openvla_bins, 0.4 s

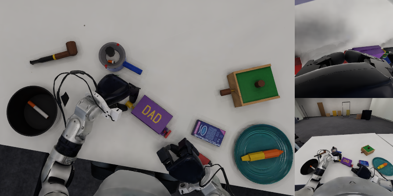R 68 141 714, -32 -48 81, -85 -24 -48, 0, tips -18 77 115, -17 93 116, -53 46 56. L -59 18 739, 31 43 85, 74 -67 8, 17, tips 6 72 122, 12 105 121, 51 52 62. Camera 751, 0 -10 -99

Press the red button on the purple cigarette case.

128 128 128 128 128 128 0 128 128 128 128 128 128 128 128 128 128 128 128 128 128 128 0 128 128 128 128 128 128 128 128 128
